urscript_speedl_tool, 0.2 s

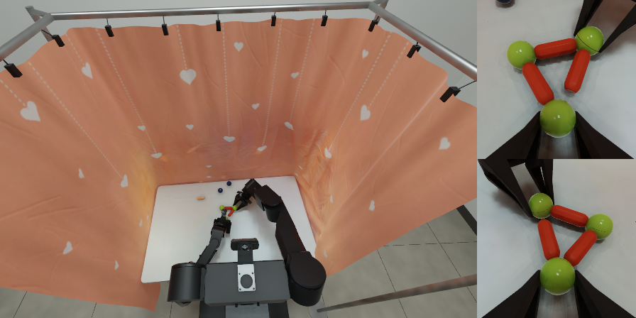R -23 1228 595, -64 59 -49, -63 -4 77, 33. L -89 1232 506, 15 72 68, 97 1 -22, 33. Camera 1252, 0 78 63, 100 1 0

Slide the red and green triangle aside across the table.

speedl(in_tool([0.000, 0.000, 0.000, 0.00, 0.00, 0.00]), a=5) # right
rq_move(196) # right
speedl(in_tool([0.001, -0.003, 0.000, 0.01, 0.03, -0.01]), a=5) # left
rq_move(189) # left
